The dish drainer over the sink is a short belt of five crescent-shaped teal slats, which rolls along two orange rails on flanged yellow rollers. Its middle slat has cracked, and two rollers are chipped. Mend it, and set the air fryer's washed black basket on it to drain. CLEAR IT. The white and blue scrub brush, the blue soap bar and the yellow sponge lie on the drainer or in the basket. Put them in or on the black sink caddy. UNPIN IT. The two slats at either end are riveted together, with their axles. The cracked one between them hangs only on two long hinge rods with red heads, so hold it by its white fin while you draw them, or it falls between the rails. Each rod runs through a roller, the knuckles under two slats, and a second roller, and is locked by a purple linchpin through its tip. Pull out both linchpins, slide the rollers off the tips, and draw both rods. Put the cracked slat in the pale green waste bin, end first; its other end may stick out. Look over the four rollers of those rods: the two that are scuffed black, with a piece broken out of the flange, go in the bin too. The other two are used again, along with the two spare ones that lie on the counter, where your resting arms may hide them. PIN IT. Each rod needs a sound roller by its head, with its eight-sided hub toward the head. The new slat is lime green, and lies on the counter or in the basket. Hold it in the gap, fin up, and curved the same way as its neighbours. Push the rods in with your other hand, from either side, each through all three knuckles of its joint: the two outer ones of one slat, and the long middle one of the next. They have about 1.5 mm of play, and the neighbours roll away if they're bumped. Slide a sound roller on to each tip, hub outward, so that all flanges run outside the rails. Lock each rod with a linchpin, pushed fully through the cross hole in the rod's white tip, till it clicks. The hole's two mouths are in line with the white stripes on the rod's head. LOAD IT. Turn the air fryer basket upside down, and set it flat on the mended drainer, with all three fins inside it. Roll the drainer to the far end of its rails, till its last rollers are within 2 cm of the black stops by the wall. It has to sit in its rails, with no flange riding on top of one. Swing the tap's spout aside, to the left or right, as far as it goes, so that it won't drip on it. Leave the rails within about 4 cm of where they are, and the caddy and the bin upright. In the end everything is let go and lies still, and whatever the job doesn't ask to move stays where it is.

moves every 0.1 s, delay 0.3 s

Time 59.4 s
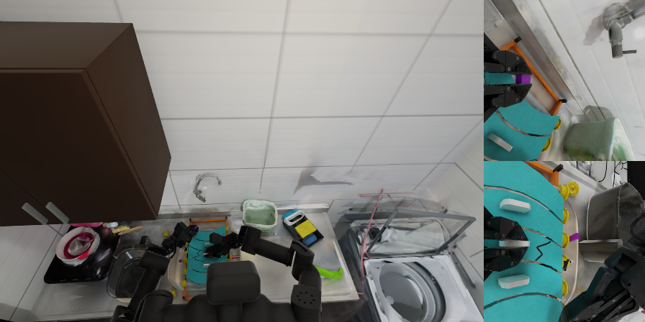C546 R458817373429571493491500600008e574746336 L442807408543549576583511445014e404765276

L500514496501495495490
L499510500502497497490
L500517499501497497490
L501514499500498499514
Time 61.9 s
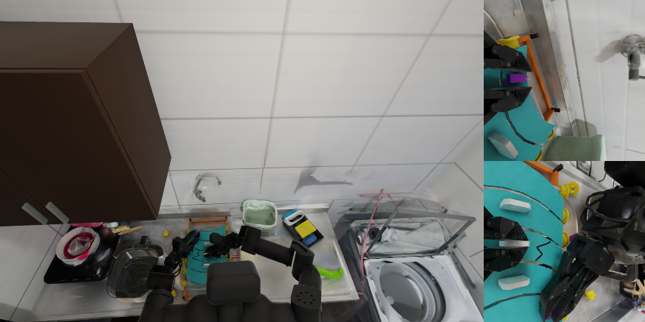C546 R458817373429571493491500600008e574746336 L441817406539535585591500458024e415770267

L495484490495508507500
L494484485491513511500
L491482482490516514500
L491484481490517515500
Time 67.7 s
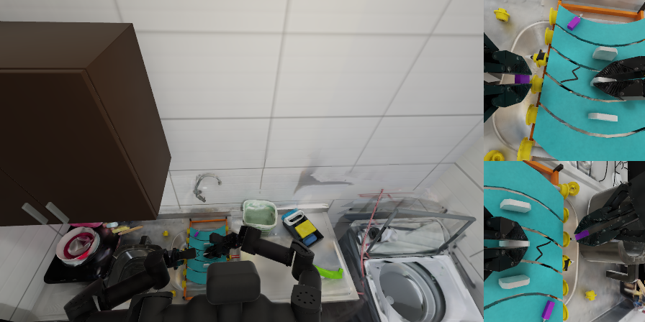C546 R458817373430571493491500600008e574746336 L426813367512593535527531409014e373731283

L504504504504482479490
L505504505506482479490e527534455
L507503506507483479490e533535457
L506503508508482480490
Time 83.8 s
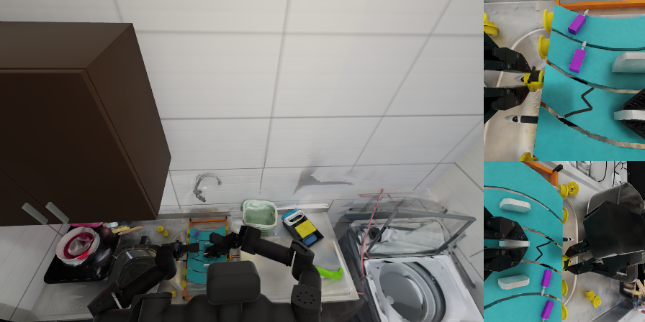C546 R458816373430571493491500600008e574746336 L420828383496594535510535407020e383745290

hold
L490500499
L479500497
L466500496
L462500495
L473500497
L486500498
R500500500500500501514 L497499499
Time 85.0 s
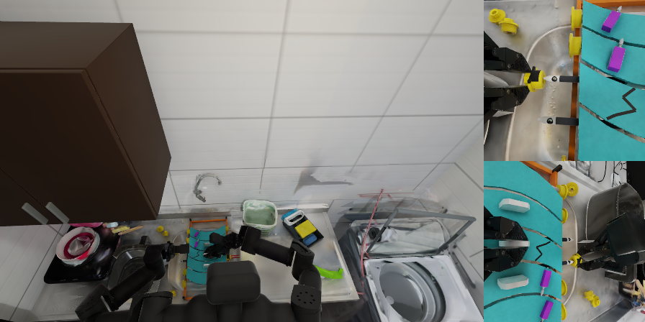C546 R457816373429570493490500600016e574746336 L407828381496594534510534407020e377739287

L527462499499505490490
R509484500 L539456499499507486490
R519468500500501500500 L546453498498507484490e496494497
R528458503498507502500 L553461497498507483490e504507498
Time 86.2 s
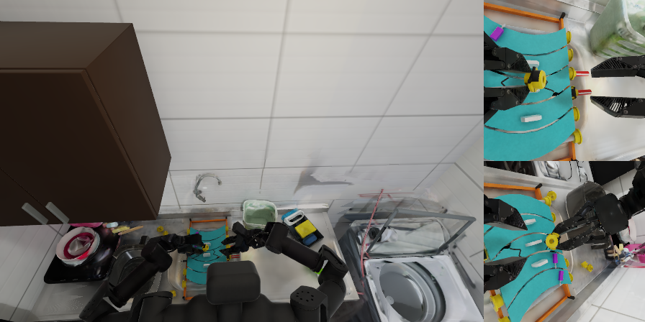C546 R484787372422563506521516596044e601739323 L462800375554582520506520402020e384747289

R499499498 L509497500500501497490
R499498499
R499498499
hold
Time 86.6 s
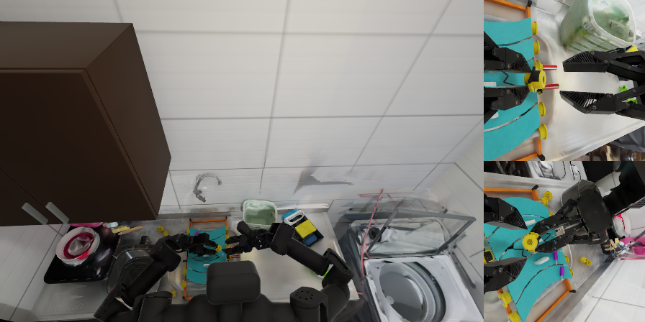C546 R486786373422562508523516596044e603739320 L474798374563576516505517402020e390753291

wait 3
R493503501500499502500
R487507502500497504500
R488510500499498502500
R491510500
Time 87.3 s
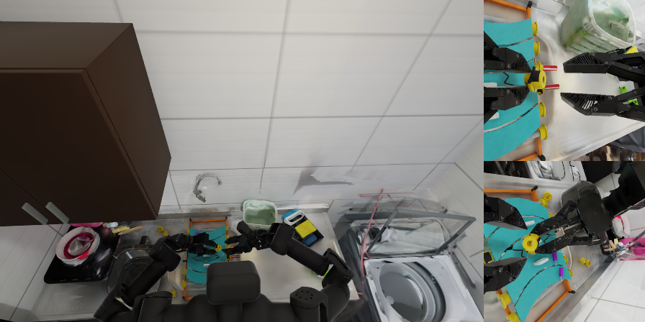C546 R484785373421561508523516596044e603740320 L474798374563576517505518402020e390753291

R489510500
R487513500
R491509499499500500460
R497504499499500501460
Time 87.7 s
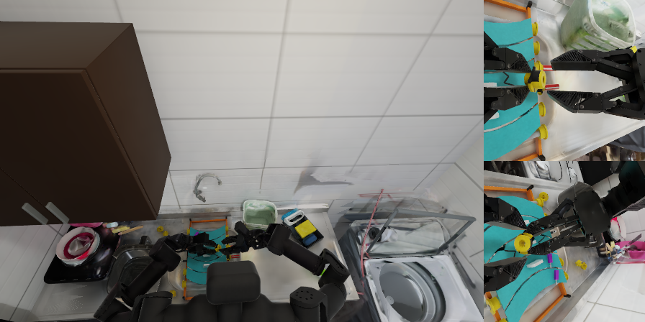C546 R480789373420559507521517596044e600742321 L474798374563576516505517402020e390753291

R500502500500500500464
R500502500500500500471
R500502500500500500471
R501502500500500500471
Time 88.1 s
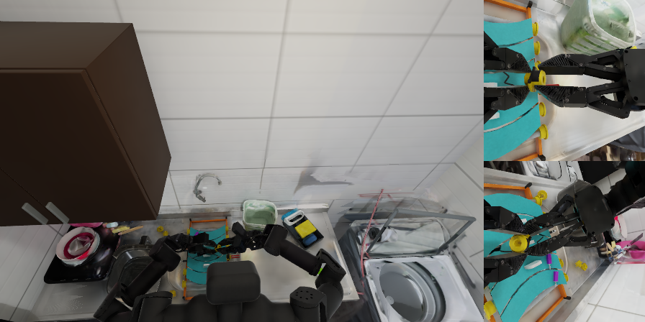C546 R477790373419559507521517596029e598744322 L474798374563576516505517402020e390753291

R501501500
hold
hold
hold
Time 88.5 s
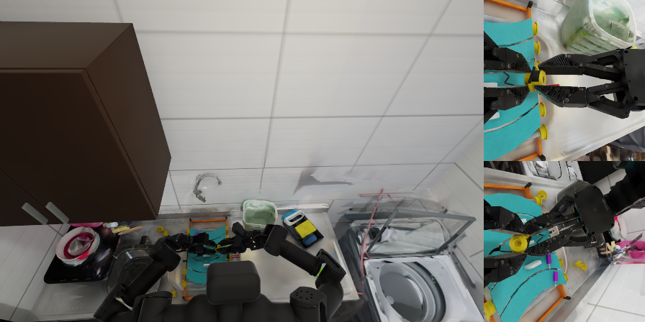C546 R477790373419559507520517596029e598744322 L474798374563576516505517402020e390753291

L501500500500500500516
L501500500500500500516
L500500500500500500514
L500500500500500500506
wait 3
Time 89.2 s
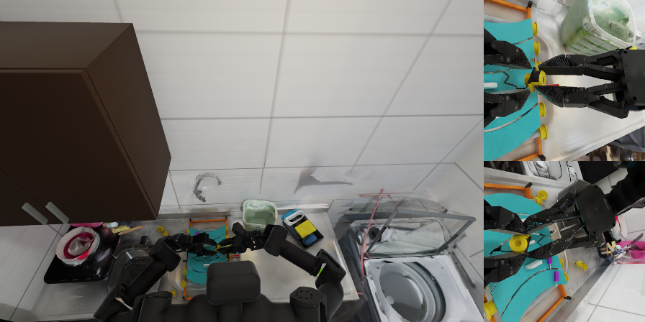C546 R478791373419559507521517596029e598744322 L474798374563576516505517402034e390753291

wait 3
R509493500
R519486501500501499490
R522484510500506498490 L491491498
R520484517501510497490 L482483496
R525481528501517495490 L480489498499499500500
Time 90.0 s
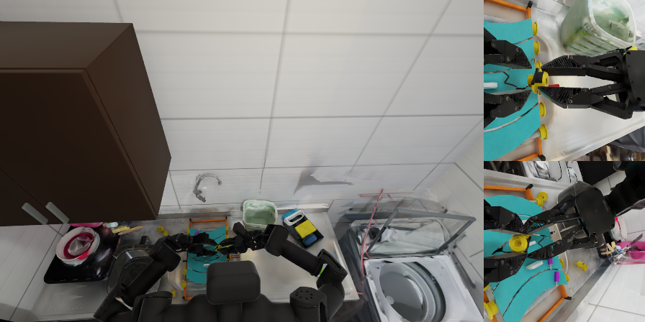C546 R481789373420559506521518596029e600742321 L474798374563576516505517402035e389753290

R531478536501523494490 L486500498498499499500
R534478542502525494490 L481520499494498496500
R534482542501524494490e490510501 L471536500490497494500
R534488542499524494490e483513505 L469540500488496495500
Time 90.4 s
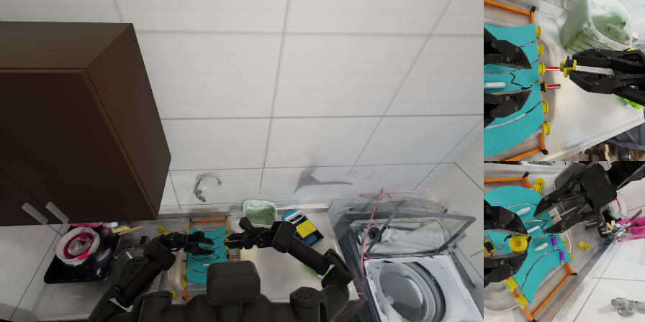C546 R492782383428565525545516588029e603740320 L469793373564575516505516401035e387751288

R534491543498525495490 L475533500490496495500
R536496544498526494490 L487517501495498497500
R536498544498525494490 L494506501
R535499543497525495490
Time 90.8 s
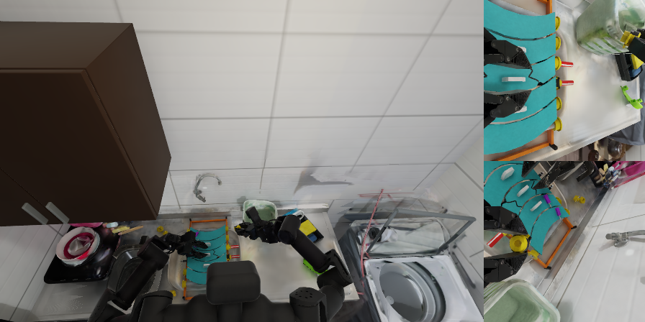C546 R507778400448572547574510566029e599743322 L459806373570571508509502400035e387751286

R535500544496525495490
R534501543496525496490
R533502542496525496490
R527503533496520497490
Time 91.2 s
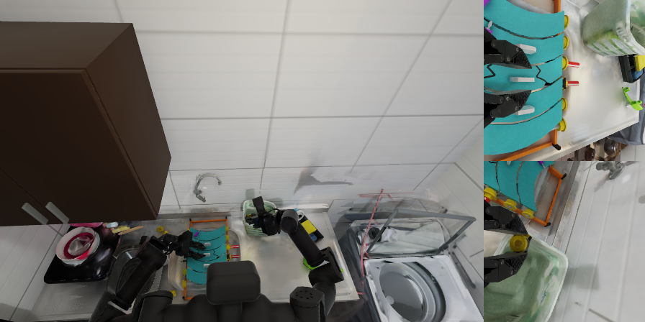C546 R524778417475578558594504534029e592744327 L458808373570571507510500400035e387752286

R521502527496516498490
R511500515498509499490
R501499505
R498499501
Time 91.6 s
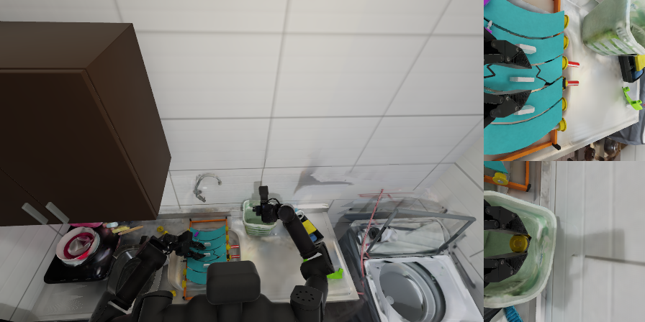C546 R537779431497582558600500504029e585742333 L457808373570571507510500400035e387752286

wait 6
R499519500494503500490 L506512500
R498537499487505501490 L512524500
R497551498483506502490 L514528499
R498553500483506503490 L513524500500500499500
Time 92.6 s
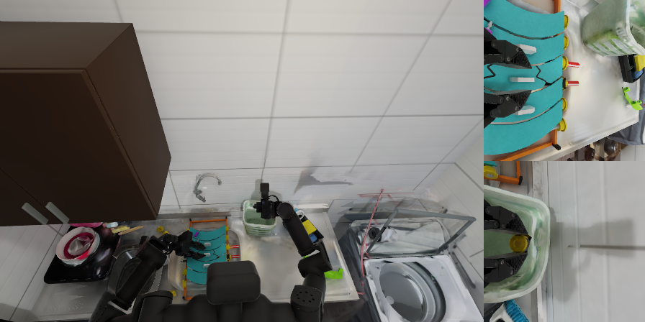C546 R537781433499583555600501500029e581741336 L458809374570571508510501400035e388753287

R498551501488504502490 L507513501500500499466
R499546502494502502490 L503505499500500500466
R499546502 L500501500500500501476
R501547501499500501490 L500502499500500501494
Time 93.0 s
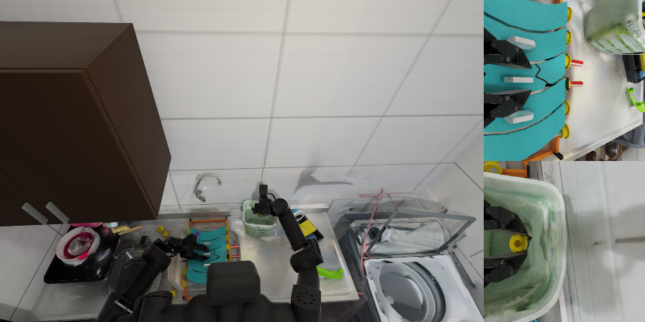C546 R536802433499593536600504492029e574739340 L462818373571570507510500400026e392756287

R499542500 L500502499500500500493
R500538499499500501490 L500501499500500500493
R499522499499500501514
R501507499500500500511
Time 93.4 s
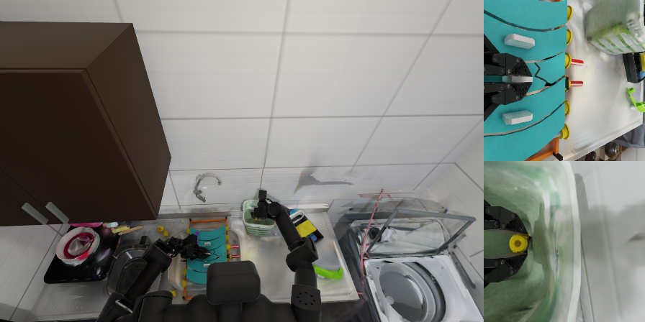C546 R535820434497594535599506492029e570739342 L463818374571570508510501400008e392756287

R500498501501500500509
hold
hold
hold
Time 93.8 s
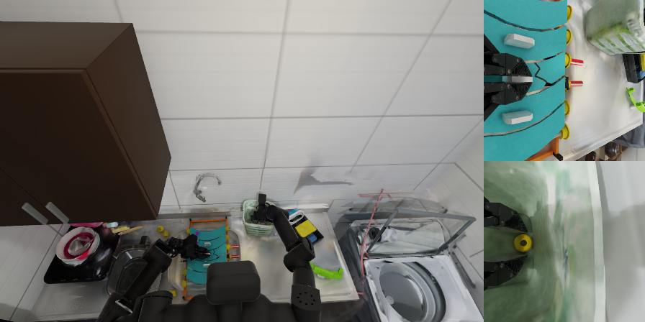C546 R535825434496594535599507492038e568739342 L463818374571570508510501400008e392756287

hold
hold
hold
hold
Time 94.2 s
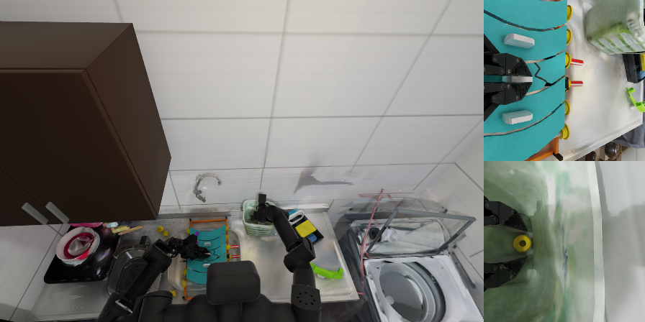C546 R535825434496594535599507492038e568740342 L463818373571570508510501400008e392756287

hold
R501481499500500499500
R501461497 L500499500
R500445500501500499500
R501442499502500498500
R501440499509499497500
R501439499515499497500
R499453494515498497500
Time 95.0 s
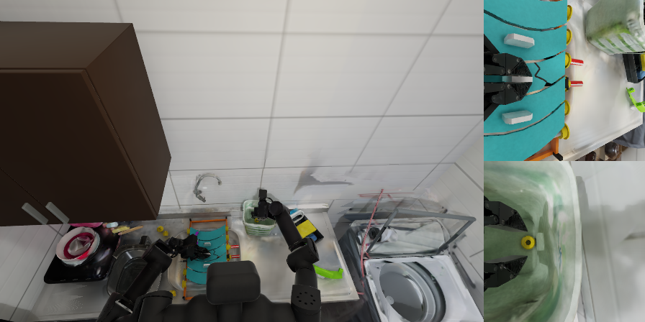C546 R536807432500594535600504491038e573740340 L463818373571570508510501401008e392756287

R498462494514497497500
R492475487509491497500
R487483482504484497500
R479492473501477496500
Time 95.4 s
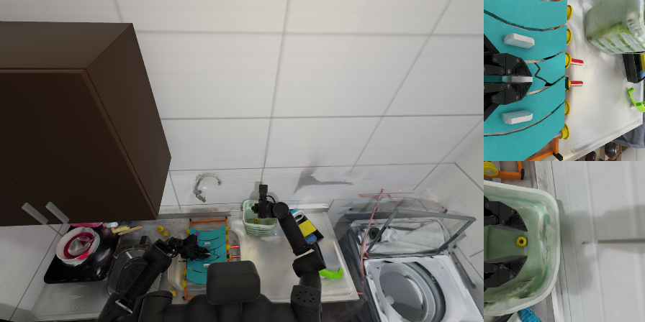C546 R536786431503585553600500494038e580743335 L463818373571570508510501400008e392756287

R474495466500474494500
R470498462500472493500
R468498462500471494500e513485505
R469501462500472494500e513483506
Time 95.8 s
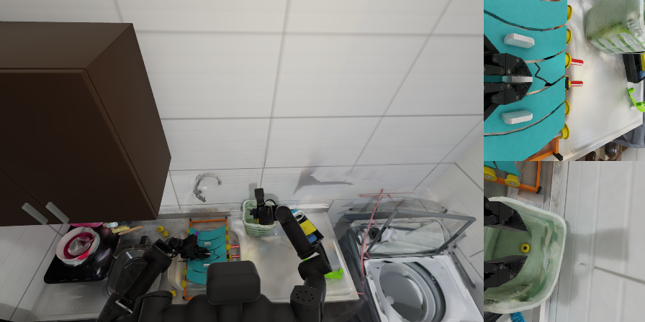C546 R528781421492583554597495523038e585742333 L463818373571570508510501400008e392756287

R473503464501472493500
R474510466502471493500
R476515470502472494500
R477523472502472494500e515483502
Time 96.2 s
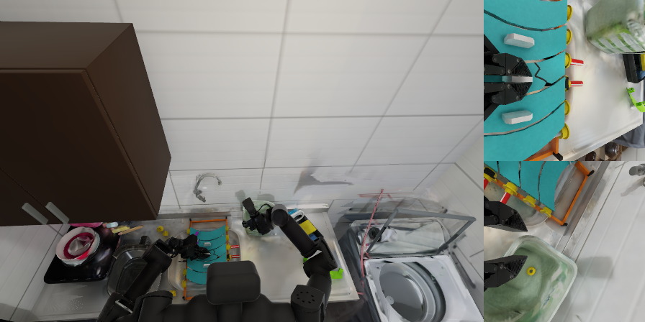C546 R515782405477585547579488560038e589738334 L463818373571570508510501400008e392756287

R482530474502471494500e523471504
R491538481504471493500
R493545483504471493500
R495552484503472493500
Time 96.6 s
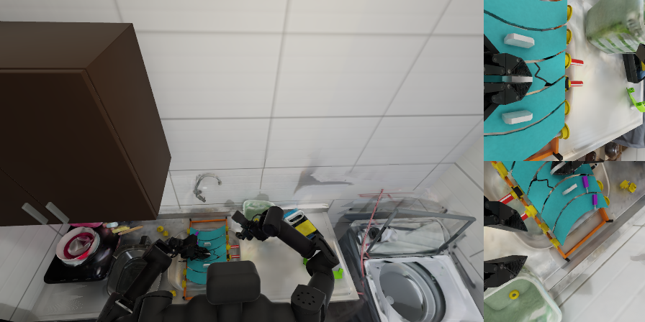C546 R506789396467585540552482583038e591735335 L463818373571570508510501400008e392756287

R497554486503472494500
R501549490503477494500
R503542492502481495500
R500522496501489497500
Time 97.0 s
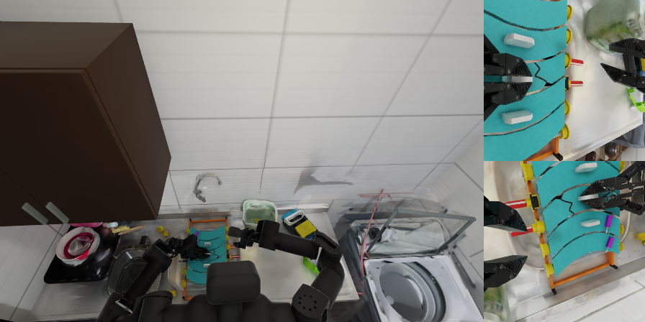C546 R500809390457586528507472596038e596727336 L463818373571570508510501400008e392756287

R502509499500497498500e498505499
Re500504498
hold
hold
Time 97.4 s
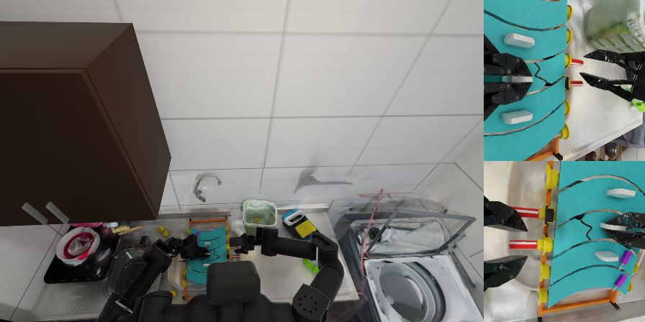C546 R501819388457587523490470595038e596727336 L463818373571570508510501400008e392756287

hold
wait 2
R499504502493501500496 L500499500
R498509504486502499500
R497505509490502499500
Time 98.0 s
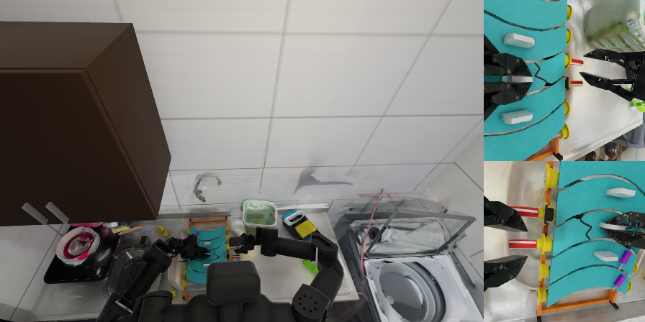C546 R500819388457587522490471595038e595728337 L463818373571570508510501400008e392756287

R497501508496501500500
R497502503498500500500
R498504502498500500500
R493511501
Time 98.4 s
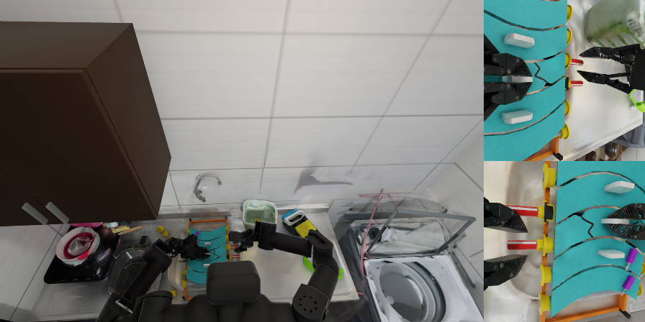C546 R500822389458590510491485598035e591729339 L463818373571570508510501400008e392756287

R491518502
R493514499499500500465
R498506499499500500465
R500501500500500500474
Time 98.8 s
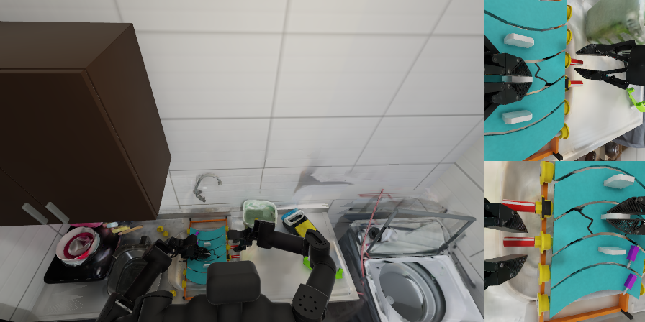C546 R498825390458590509491486599035e588729340 L463818373571570508510501400008e392756287

R500500500500500500484
R500500500500500500484
R500500500500500500484
R501499500
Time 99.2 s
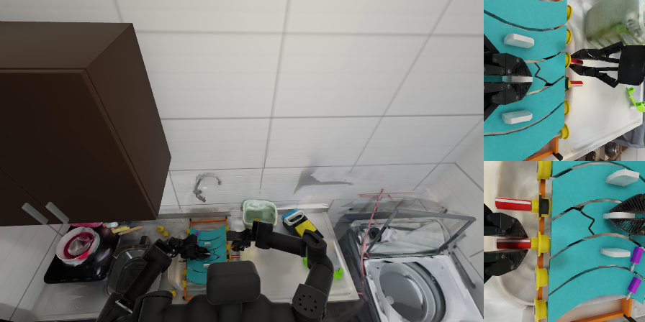C546 R497827390458591508491487599017e586731340 L463818373571570508510501400008e392756287

R502497500
R503497500
R504498501
R507499501
R510499502
R512499502
R511499502
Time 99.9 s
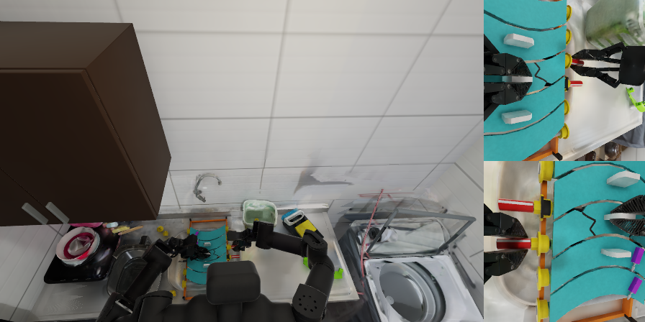C546 R499827390458591508491487599017e588731340 L463817373571570508510501400008e392756287

R507499502
R503499502e503503496
R501499501e502503497
R500499500
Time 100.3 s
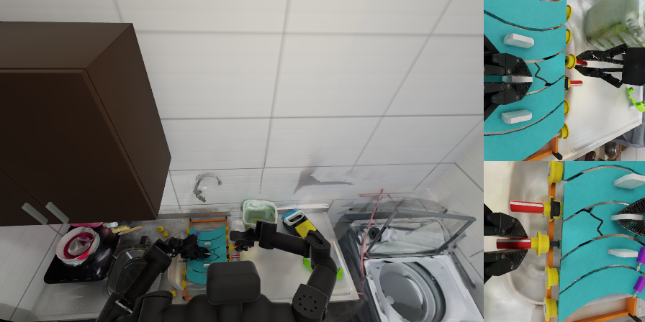C546 R502827390458591508491487599017e590730339 L463817373571570507510501400008e392756287

hold
hold
hold
hold
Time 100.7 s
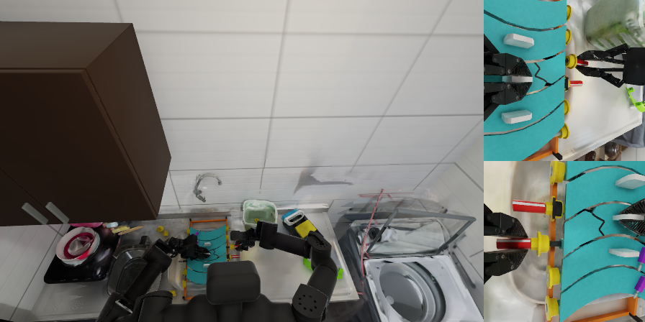C546 R503827390458591508491487599017e590731338 L463817373571570507510501400008e392756287

R503500501
R507501502
R510502502
R511502502
R512502502
R512502502
R512502502
R512501502
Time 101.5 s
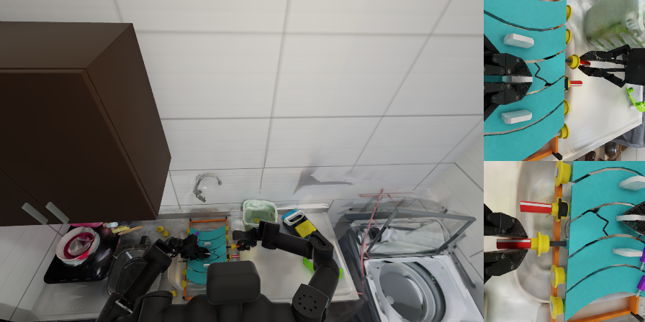C546 R506827390458590508491487599017e593730337 L463817373571570508510501400008e392756287

R512501502
R512501502
R512501502
R512501502
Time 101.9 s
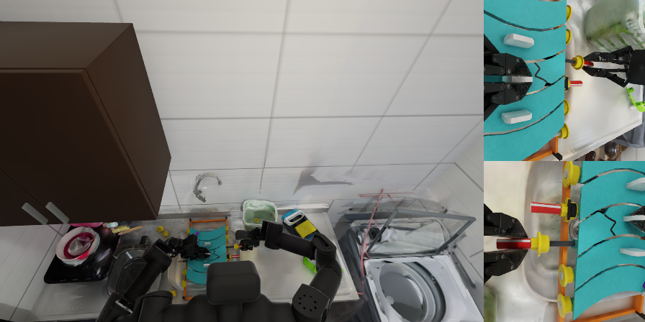C546 R510827391458590508491487599017e595729336 L463817373571570508510501400008e392756287

R511501502
R511501502
R511501502
R512501502
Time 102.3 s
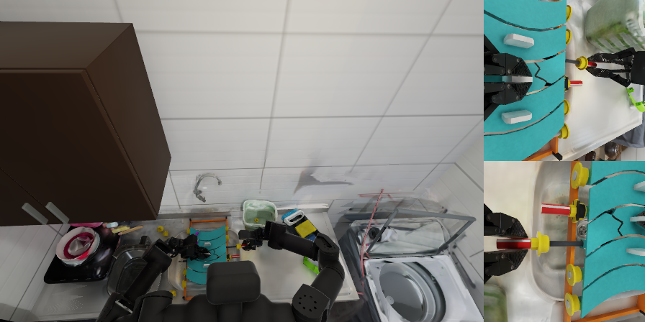C546 R514827391458590508491487599017e597729334 L463817373571570508510501400008e392756287

R512501502
R512501501e507502493
R512501501e506502493
R510501501
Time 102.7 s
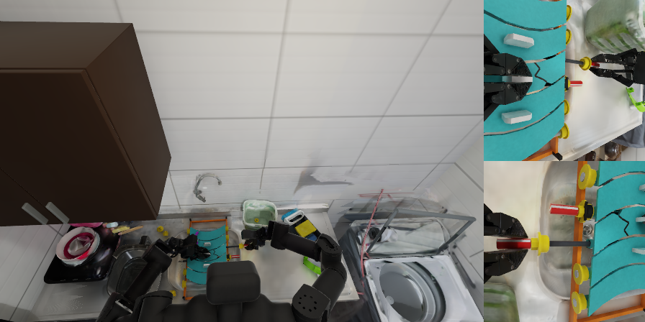C546 R518827392458590508491487599017e599728333 L463817373571570508510501400008e392756287

R510501501
R510501501
R511501501
R511501501
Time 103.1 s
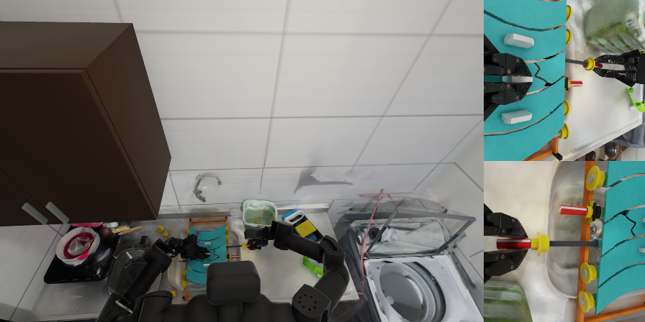C546 R522827392458590508491487599017e601728331 L463817373571570508510501400008e392756287

R512501501
R512502501
R512502501
R512502501
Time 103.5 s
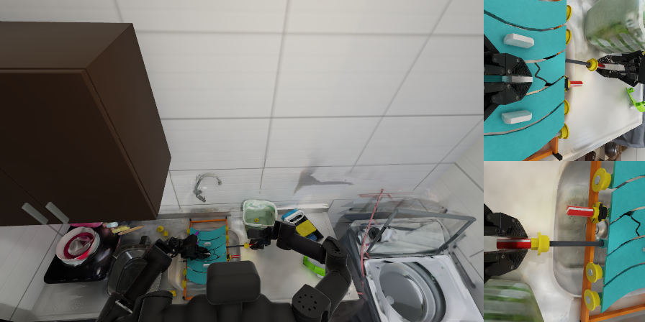C546 R526827392458590509491487599017e603727330 L463817373571570508510501400008e392756287

R512502501
R513501501
R514501501
R515502502
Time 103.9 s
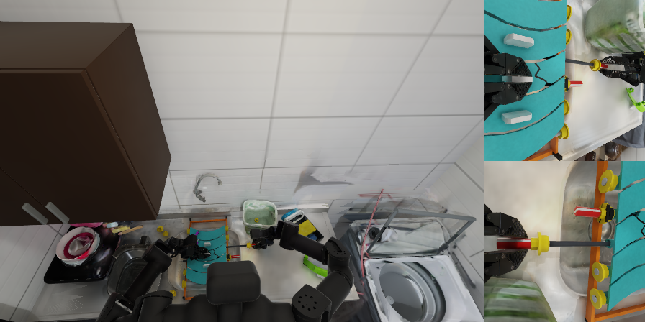C546 R529827393458590508491487599017e605727329 L463817373571570508510501400008e392756287

R516502502
R518502501
R527502502
R536502503
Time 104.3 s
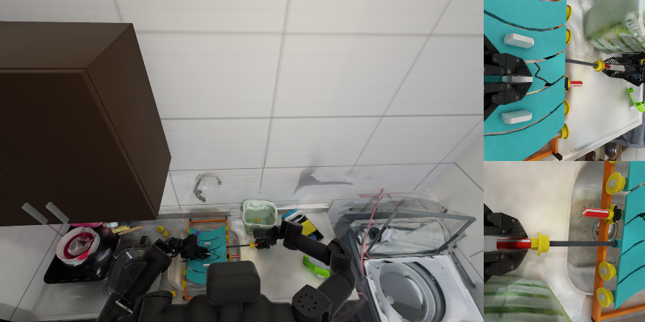C546 R534827393458590508491487599017e607726327 L463817373571570508510501400008e392756287

R542502504e512501485
R543502504e510502486
R543502503
R543501504
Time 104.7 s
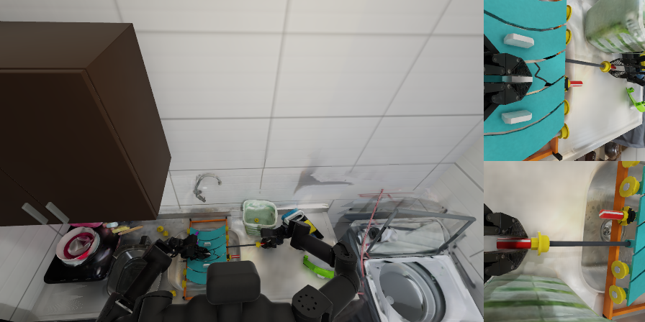C546 R547826395458590508490486599017e610724324 L463817373571570508510501400008e392756287

R541501504
R538501504
R523502502
R509502501
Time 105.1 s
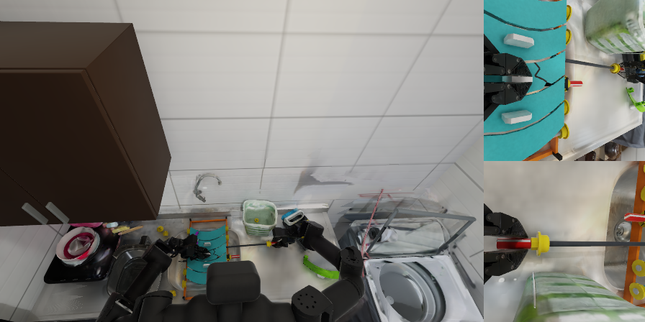C546 R561826396458590508491487599017e613724320 L463817373571570508510501400008e392756287

hold
hold
hold
R504500499
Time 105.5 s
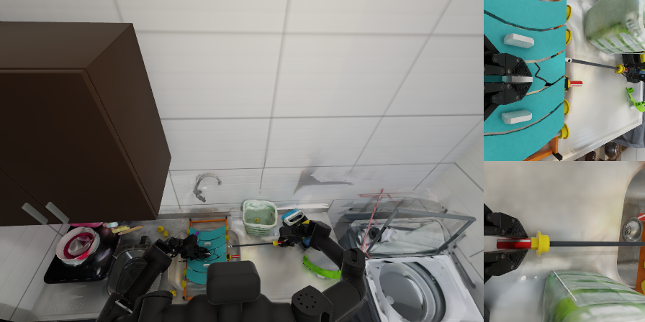C546 R569827396458591509492487599017e614724319 L463817373571570508510501400008e392756287

R510499499
R509502500497500499490
R506506499494501498490
R499507500487501497490
R500507499482501495490
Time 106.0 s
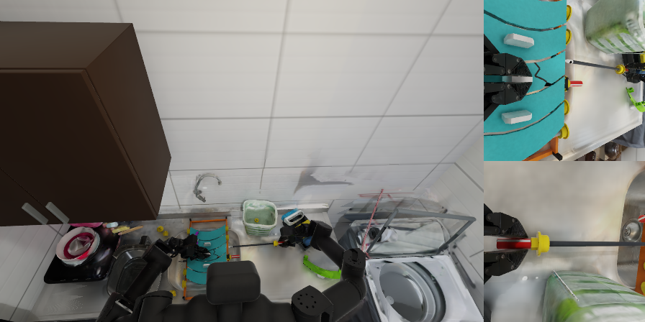C546 R571827396459591507491489599017e612725321 L463817373571570508510501400008e392756287

R499504504486500496490
R499502504491500497490
R501502502496501498490
hold
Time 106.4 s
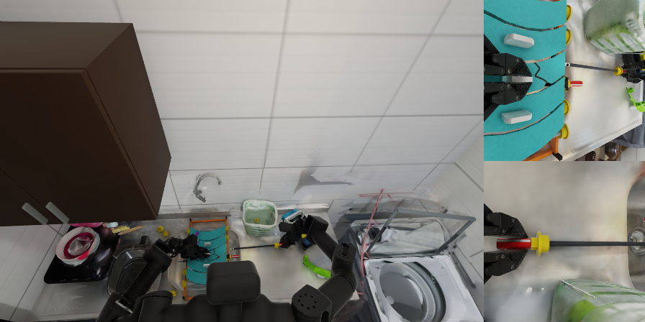C546 R571829395463592488491510599017e606727327 L463817373571570508510501400008e392756287

R501505500498500499490
R501509500497500499490
R499507500498500500516
R500503499499500500516
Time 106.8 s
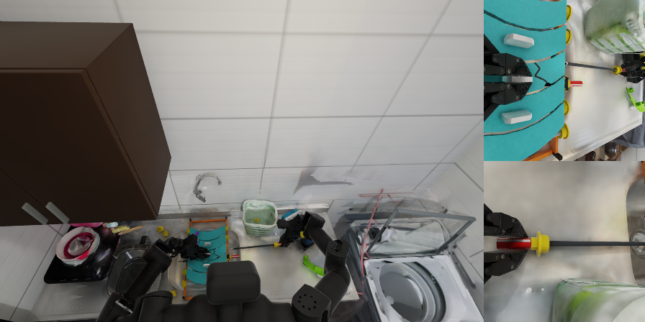C546 R571830395465592484492514599017e601728331 L463817373571570508510501400008e392756287

R501501499500500500514
R500501499500500500506
hold
hold
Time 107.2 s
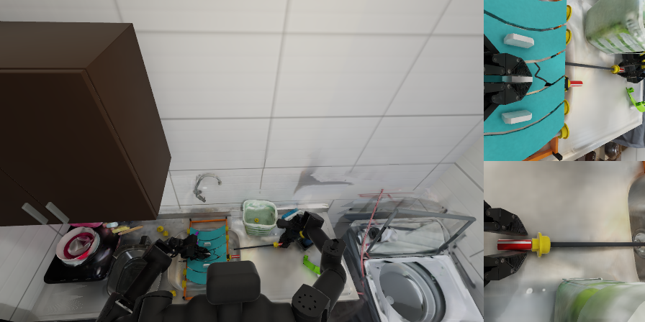C546 R571832396465592483492516598030e598730333 L463817373571570508510501400008e392756287

hold
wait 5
R502482501
R503464502501500500500
R497463503505500501500
